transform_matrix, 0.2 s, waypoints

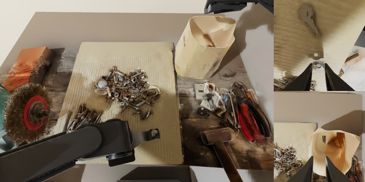R 698 -86 265, 44 1 -90, 2 -100 0, 22. L 392 148 27, 0 0 -100, -98 -21 0, 24. Camera 355 109 507, 42 -2 -91, 0 -100 1
right matrix: 0.897 0.022 0.442 0.698 0.019 -1.000 0.012 -0.086 0.442 -0.002 -0.897 0.265; gripper: 0.022
left matrix: 0.208 -0.978 0.002 0.392 -0.978 -0.208 -0.001 0.148 0.002 -0.002 -1.000 0.027; gripper: 0.024

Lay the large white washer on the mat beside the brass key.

right matrix: 0.897 0.021 0.441 0.698 0.018 -1.000 0.012 -0.086 0.441 -0.003 -0.897 0.265; gripper: 0.023
left matrix: 0.207 -0.978 0.004 0.392 -0.978 -0.207 0.000 0.149 0.001 -0.004 -1.000 0.020; gripper: 0.021
